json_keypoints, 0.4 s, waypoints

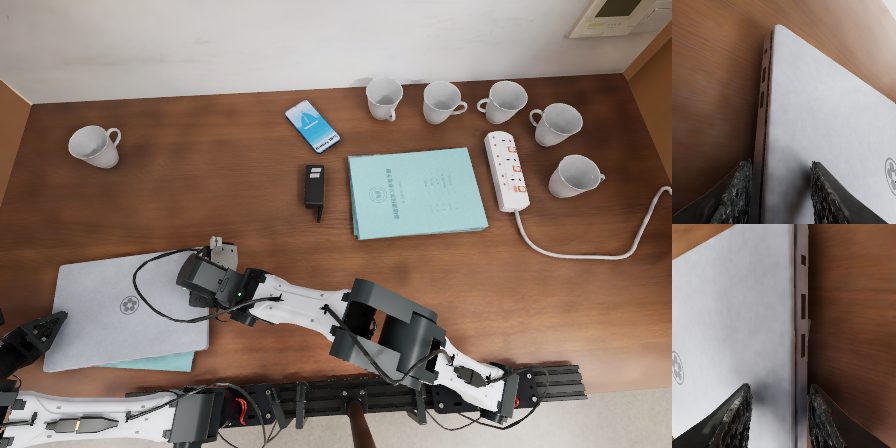R 228 303 26, 20 63 -75, 3 -77 -64, 32. L 184 604 27, 76 -35 -55, 8 -79 61, 35. Camera 66 25 789, 36 -2 -93, -6 -100 -1
{"right": {"points": [203.6, 228.0, 116.3, 227.4, 323.3, 42.7, 228.8, 283.2, 9.6]}, "left": {"points": [93.2, 645.9, 92.5, 186.4, 582.4, 43.2, 182.2, 625.7, 9.9]}}

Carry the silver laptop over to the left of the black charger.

{"right": {"points": [205.4, 228.7, 146.6, 229.6, 324.1, 73.9, 231.3, 287.8, 42.6]}, "left": {"points": [98.1, 642.6, 122.2, 193.6, 582.5, 74.6, 190.6, 621.5, 44.7]}}
